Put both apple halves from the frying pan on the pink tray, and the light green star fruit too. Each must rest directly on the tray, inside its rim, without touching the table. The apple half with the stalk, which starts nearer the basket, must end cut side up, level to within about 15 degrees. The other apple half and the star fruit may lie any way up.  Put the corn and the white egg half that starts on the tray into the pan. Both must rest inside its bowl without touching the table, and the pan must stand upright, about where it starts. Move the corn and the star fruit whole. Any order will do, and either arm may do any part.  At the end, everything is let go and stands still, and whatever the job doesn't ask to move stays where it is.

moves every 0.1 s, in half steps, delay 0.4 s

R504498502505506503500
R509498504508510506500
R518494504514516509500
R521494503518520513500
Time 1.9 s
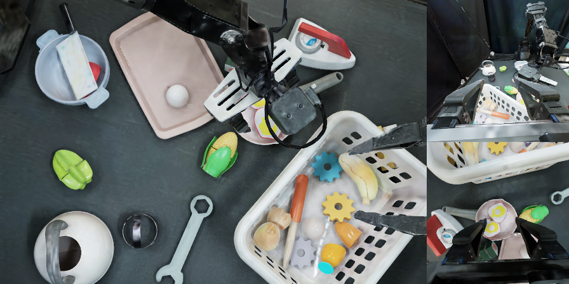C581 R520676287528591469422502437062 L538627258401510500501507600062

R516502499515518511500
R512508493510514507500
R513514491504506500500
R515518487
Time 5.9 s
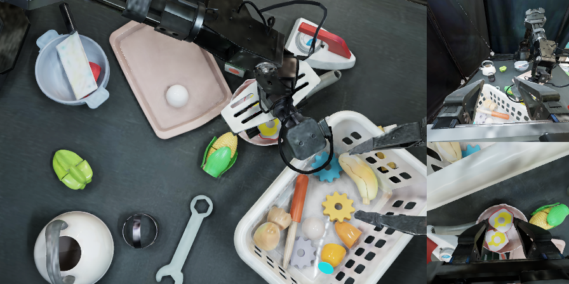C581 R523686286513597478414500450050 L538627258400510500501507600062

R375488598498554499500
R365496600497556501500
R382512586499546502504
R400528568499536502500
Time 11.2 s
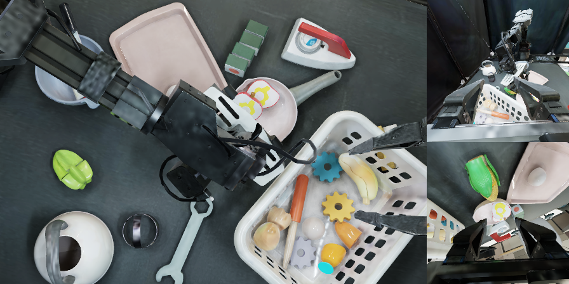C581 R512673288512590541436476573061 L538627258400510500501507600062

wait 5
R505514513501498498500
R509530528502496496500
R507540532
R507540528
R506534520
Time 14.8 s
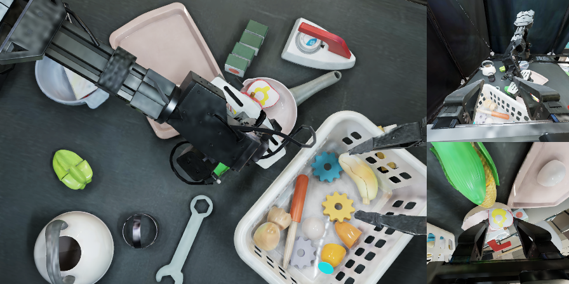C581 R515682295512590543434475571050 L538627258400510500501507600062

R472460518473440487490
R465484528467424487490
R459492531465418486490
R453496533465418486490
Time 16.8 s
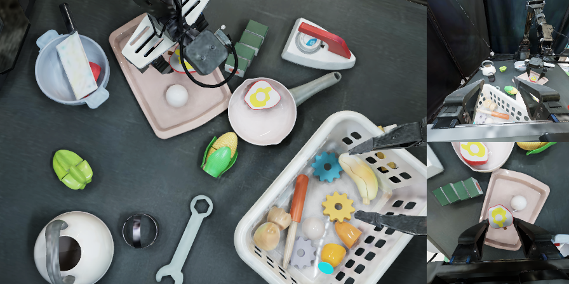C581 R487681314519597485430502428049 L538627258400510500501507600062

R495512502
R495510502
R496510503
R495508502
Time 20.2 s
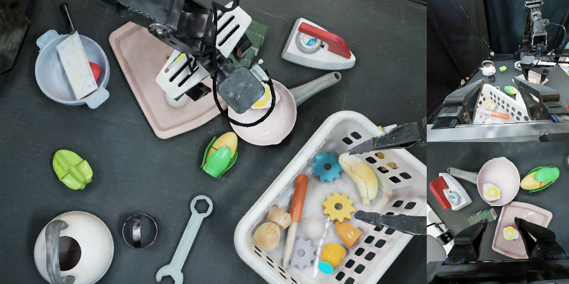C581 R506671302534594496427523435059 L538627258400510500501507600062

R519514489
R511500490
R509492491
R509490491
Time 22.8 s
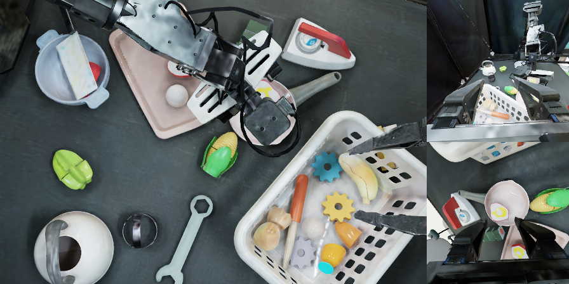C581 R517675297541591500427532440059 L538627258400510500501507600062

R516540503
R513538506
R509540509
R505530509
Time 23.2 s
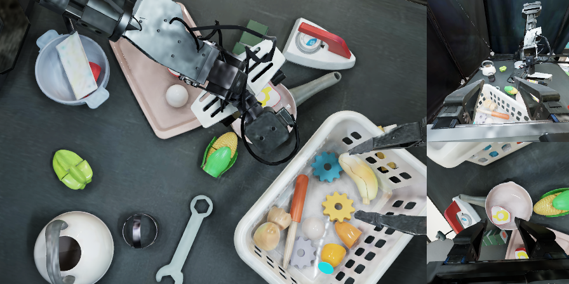C581 R519679296543590503425537445059 L538627258400510500501507600062

R504520511
R501514512
R502512510
R501512512
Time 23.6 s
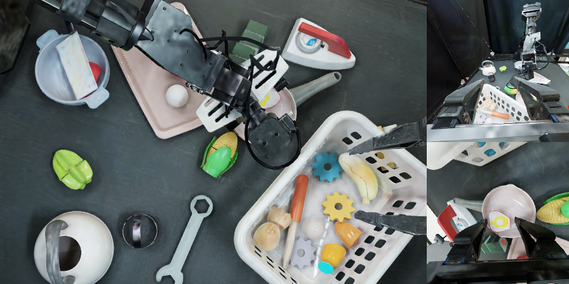C581 R521684295543590502425537446059 L538627258400510500501507600062

R500514509
R503508508
R502502505
hold
hold
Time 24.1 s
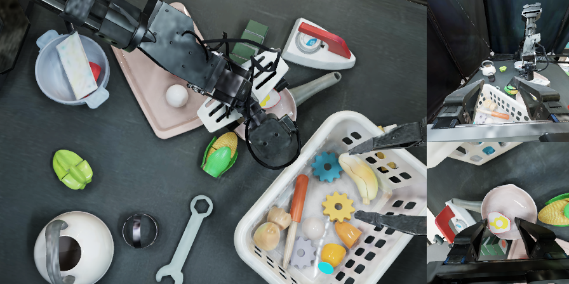C581 R521685296542591503425537446059 L538627258400510500501507600062

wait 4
R500500500498498510500
R499500497493498519500
R498502499492498521500
R498502499491496520500
R500498496494498513500
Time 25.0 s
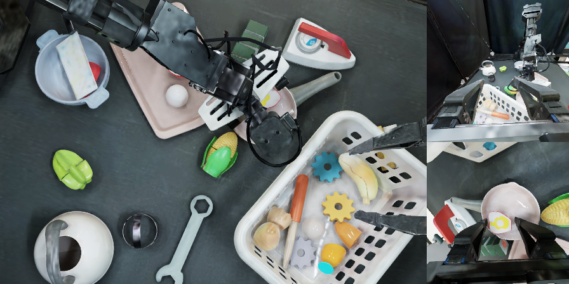C581 R521686297541591503425536445059 L538627258400510500501507600062

R500498496497500505500
R500498496
R500498496
R498500495
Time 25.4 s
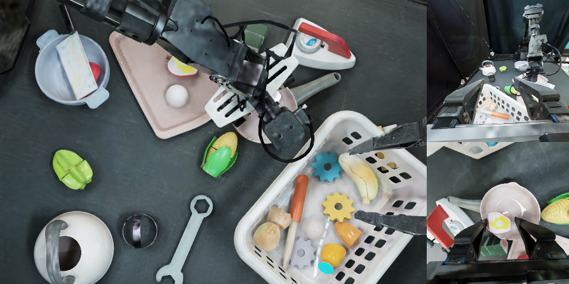C581 R521686297531595500422525442059 L538627258400510500501507600062

R500498496
R500500496
R500500496
hold
hold
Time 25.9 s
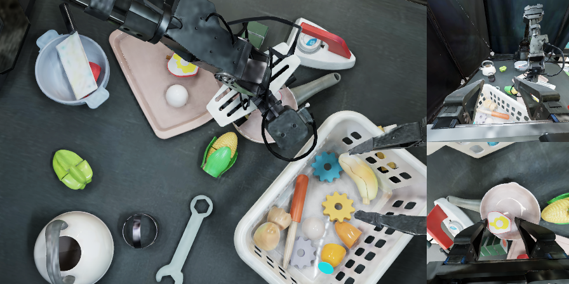C581 R521686297529596500422524442059 L538627258400510500501507600062

hold
R499500497500500500494
R499498497498500499494
R498500499500500500488
R498502499500500500488
R498500499500500500488
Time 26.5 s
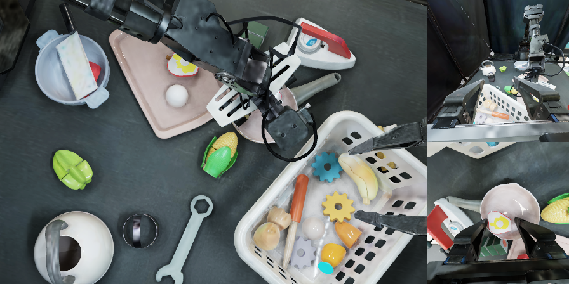C581 R522686297529596500422524442058 L538627258400510500501507600062

R498500499500500500488
R498500499500500500488
R498500499500500500494
R498500499500500500494
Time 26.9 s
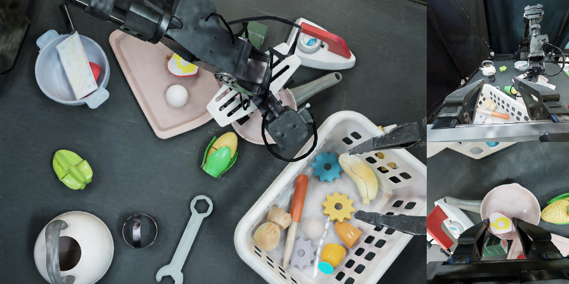C581 R522686297529596499422524442049 L538627258400510500501507600062

R495478496500500500494
R490456493500500500504
R471422495
R459394498
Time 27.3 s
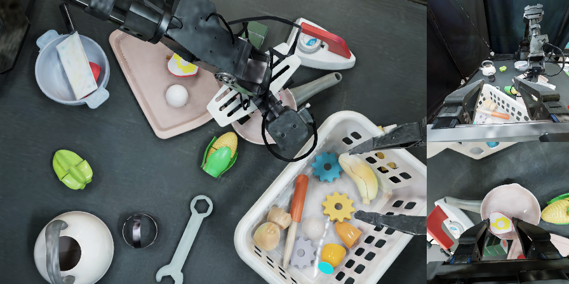C581 R522686297530596499422524442048 L538627258400510500501507600062

R424418522494484504500
R391456544488470512500
R371492563484462515500
R364508578484460515500
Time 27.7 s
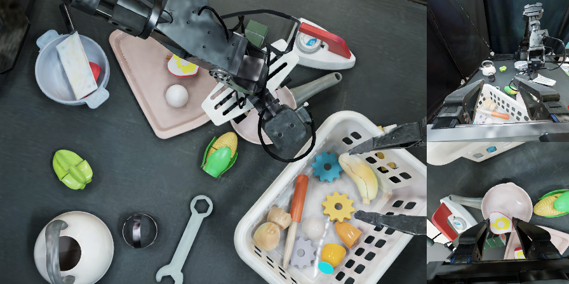C581 R519678296529596499422524443048 L538627258400510500501507600062

R366518583484458515500
R363524580483456517500
R386536564487464514500
R406550551490474511500
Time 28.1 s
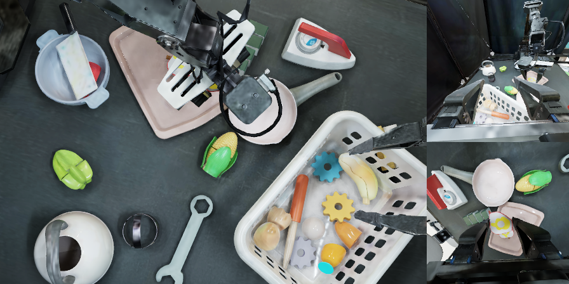C581 R500670302524597497430515430048 L538627258400510500501507600062

R441562532495486506500
R465566519497494505500
R481558511
R487554509499498506500
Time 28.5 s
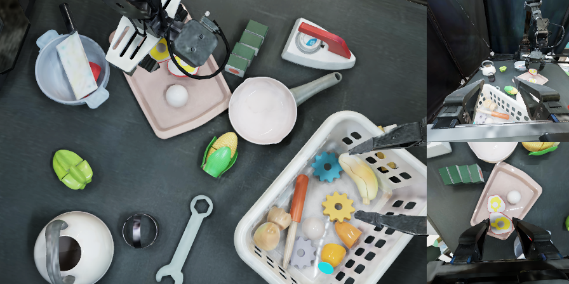C581 R479674315519598493447504415048 L538627258400510500501507600062

R490536507
R489524508499498506500
R488518507501498507500
R488516507500496504500
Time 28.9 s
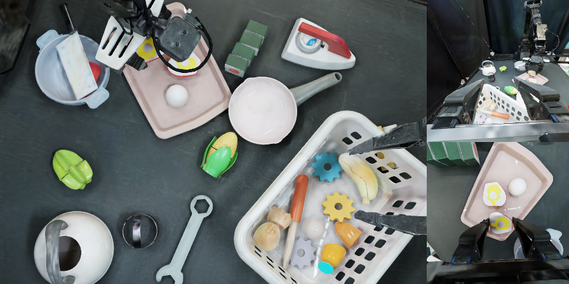C581 R475682317518598492450502413048 L538627258400510500501507600062

R488516507502498505500
R490512507
R491510505
R494506504
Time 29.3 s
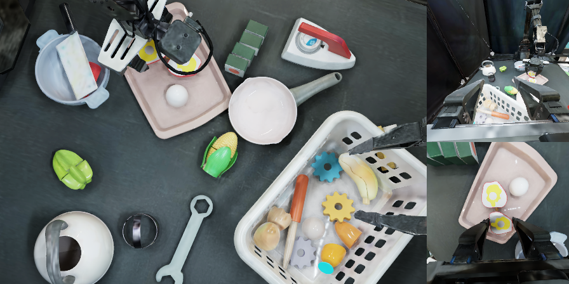C581 R475684317518598491450502414048 L538627258400510500501507600062

R496504503
R499502502
hold
hold
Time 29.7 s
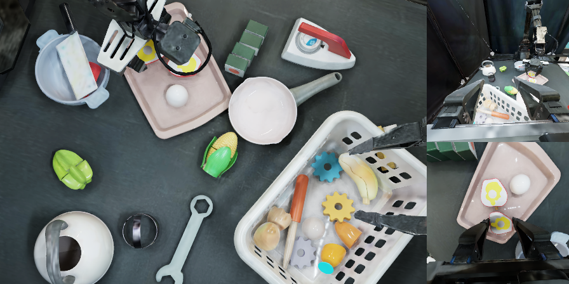C581 R474685318517598492450502413048 L538627258400510500501507600062

hold
R498500499500500500515
R498500499500500500515
R500500500500500500509
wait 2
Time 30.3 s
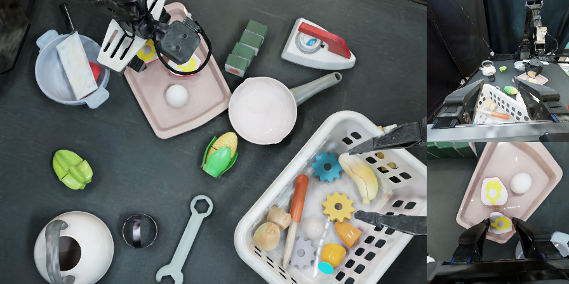C581 R473686318516598492450501413050 L538627258400510500501507600062

hold
R500480500
R501460498
R512444484499506497500
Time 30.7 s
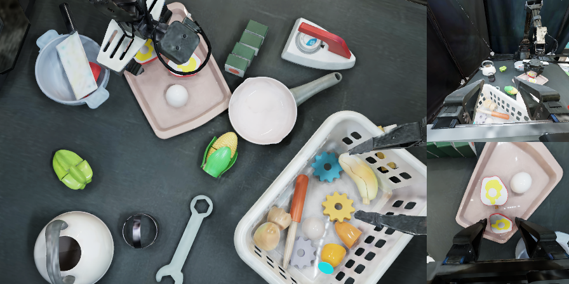C581 R473686318516598492450501413061 L538627258400510500501507600062

R530434470496514494500
R540448452493542490500
R543464441492566489500
R547482433490570489500
R546492431489564490500
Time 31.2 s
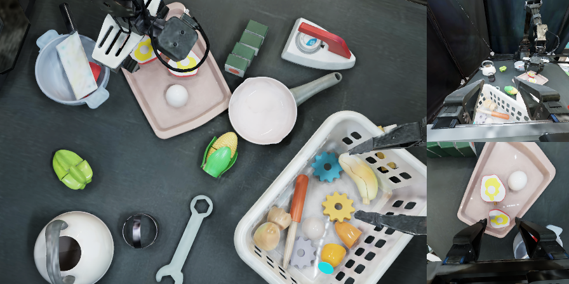C581 R472681317514599492450500414061 L538627258400510500501507600062

R539496441491546491500
R533494454494534493500
R523492471496518494500
R514490480497508496500
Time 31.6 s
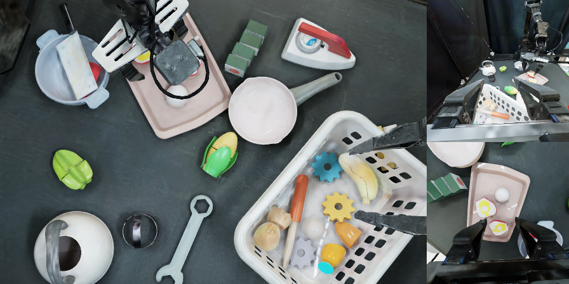C581 R478677309514598483422500438061 L538627258400510500501507600062

R510490487
R512490488498504495500
R510490489
R510490489
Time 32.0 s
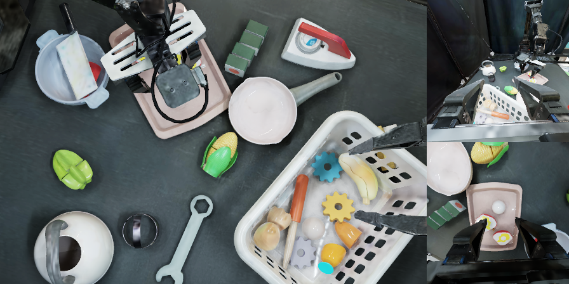C581 R481677303512597478412500453061 L538627258400510500501507600062

R511490492
R507492494
R504496497
hold
hold
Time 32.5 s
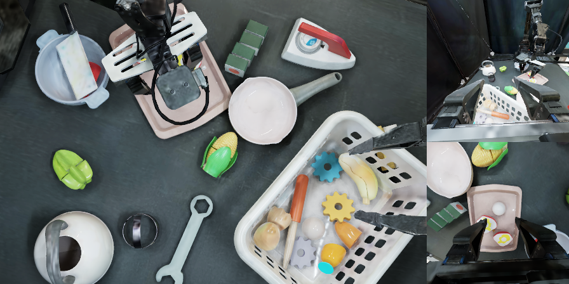C581 R482677302513597477412501453061 L538627258400510500501507600062

hold
R502516496500500500495
R502532492501500503495
R500544491
R497548492
R499542493
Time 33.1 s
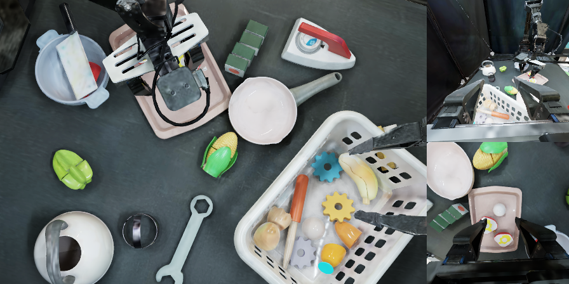C581 R483676302514596477411502454060 L538627258400510500501507600062

R498540495499500502500
R498538495
R494538495
R489530499
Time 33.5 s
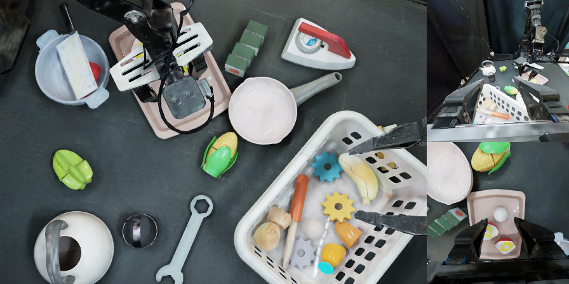C581 R484682300514596477411502454057 L538627258400510500501507600062

R488520501
R486516502
R486514502
R487514505
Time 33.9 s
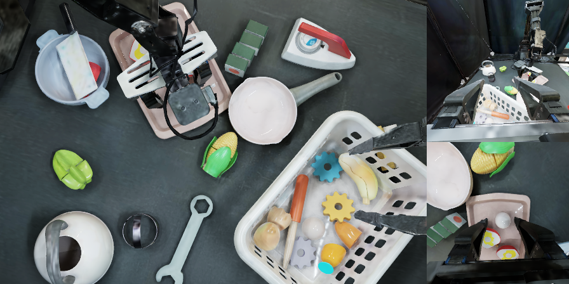C581 R486686298515596476411503454057 L538627258400510500501507600062

R485514504
R488510503
R492506503
R496502503
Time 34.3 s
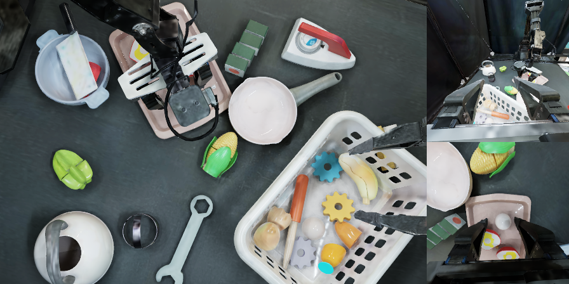C581 R486686298515596476411503454057 L538627258400510500501507600062

hold
hold
hold
R498502499502500501495
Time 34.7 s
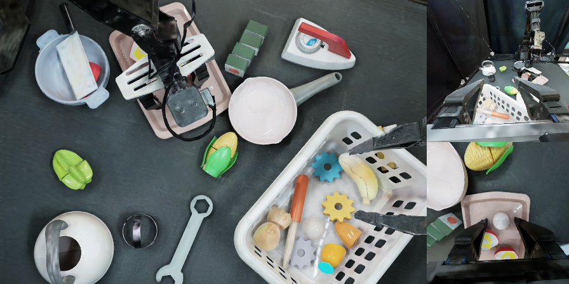C581 R485688299514596477411501454057 L538627258400510500501507600062

R501500503500500500495
R500500500500500500492
R502500501500500500492
R500502500500500500492
R502500501500500500492
R500498500500500500492
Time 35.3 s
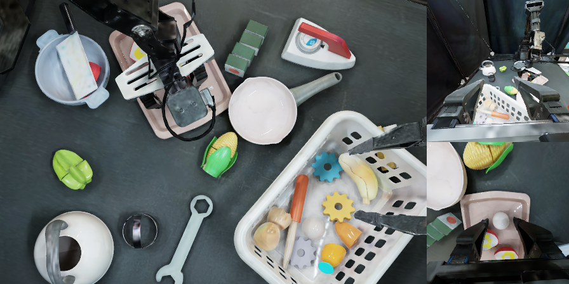C581 R485688299513596477411501454052 L538627258400510500501507600062

R500498500500500500492
R503498499500500500492
R503500499501500498492
R502498501501500498495
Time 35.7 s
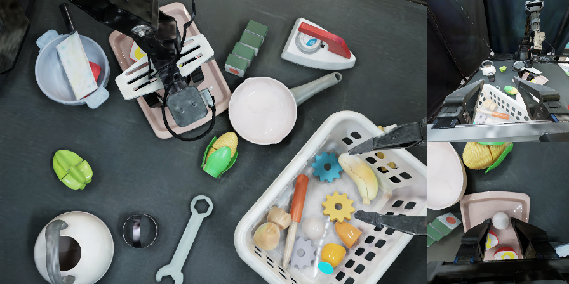C581 R484688299513596477411501454040 L538627258400510500501507600062

R500500500500500500495
R503474499500500500506
R503450499
R527426490499510497500
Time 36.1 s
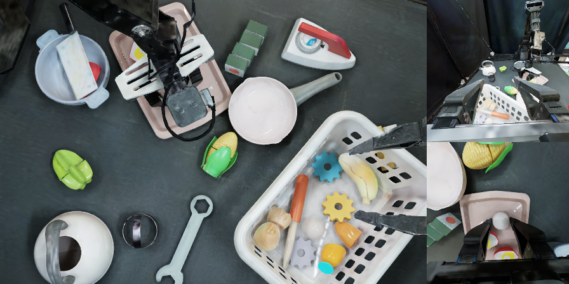C581 R484688299513596477411501454037 L538627258400510500501507600062

R552414483498520495500
R574434475500544496500
R585456469500566496500
R589480466499570497500
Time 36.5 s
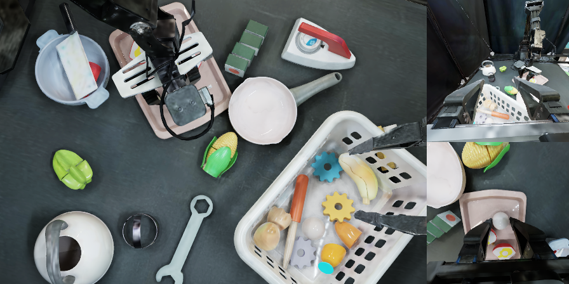C581 R484685299511597477411499455037 L538627258400510500501507600062

R589488466498564499500
R581492469498564499500
R575494471498566499500
R571506471499556497500
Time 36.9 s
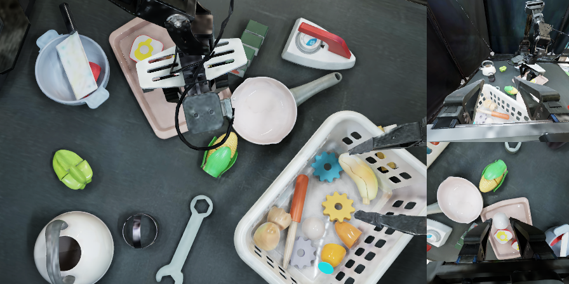C581 R495675295505597475401501484037 L538627258400510500501507600062

R567514470499546497500
R549532475499526497500
R531542481499512497500
R519538487
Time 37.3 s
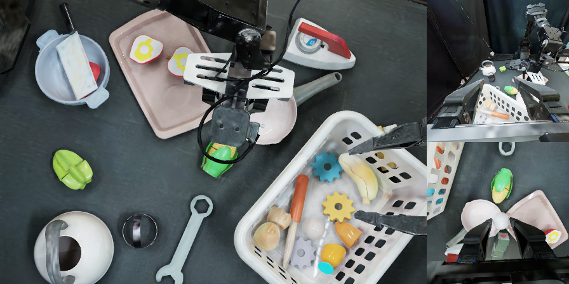C581 R509676290494597475403500524037 L538627258400510500501507600062

R511524490
R510504489
R509494491
R504492491
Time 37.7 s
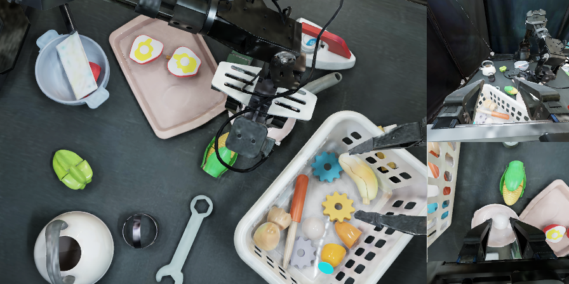C581 R516684288490597477407500538037 L538627258400510500501507600062

R504488491
R503488493
R503488493
R504488491
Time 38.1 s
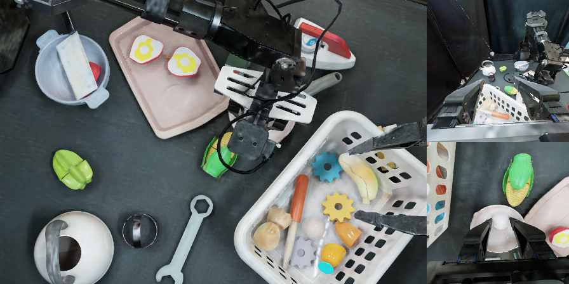C581 R517688288491597477407500538037 L538627258400510500501507600062

R503488493
R504490495
R503494499
R504492502
R504492502
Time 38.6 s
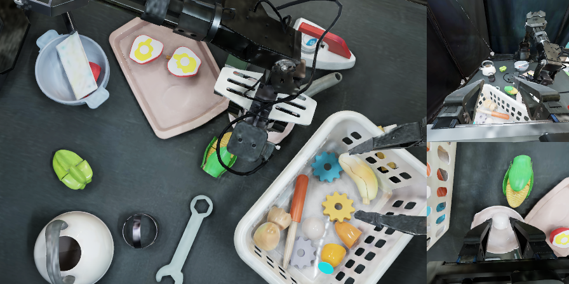C581 R517687287491597477408501539037 L538627258400510500501507600062

R502492501
R502496501
R502496501
hold
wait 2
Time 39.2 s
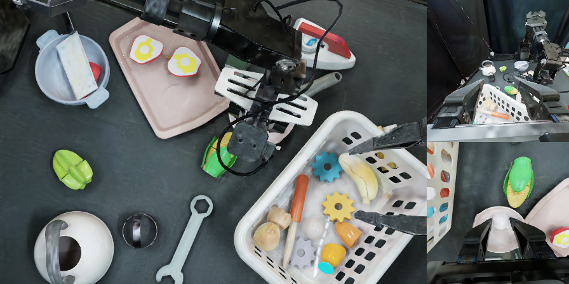C581 R517687286491597476408501539037 L538627258400510500501507600062

hold
hold
R500498500500500500516
R500500500500498500516
R500498500500500500510
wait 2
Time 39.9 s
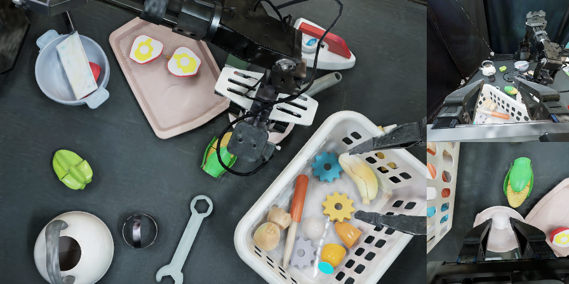C581 R517686286492597476408502539039 L538627258400510500501507600062

hold
R500484500
R498464499
R485430489500504500500
R474410479500506500500
R450418457500516500500
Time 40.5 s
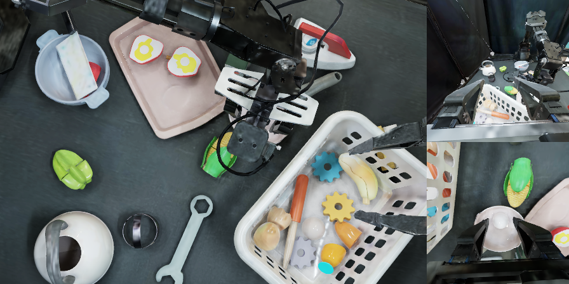C581 R517686286492597476408502539051 L538627258400510500501507600062

R433438440500524500500
R434478447502522501500
R448510460501518503500
R467534480503508504500
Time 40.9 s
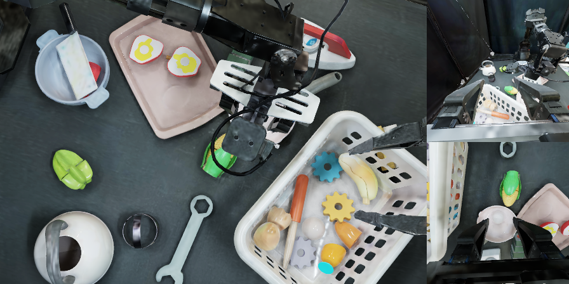C581 R514674285491597476409502541051 L538627258400510500501507600062

R480544491
R486534498
R489524499
R490520502
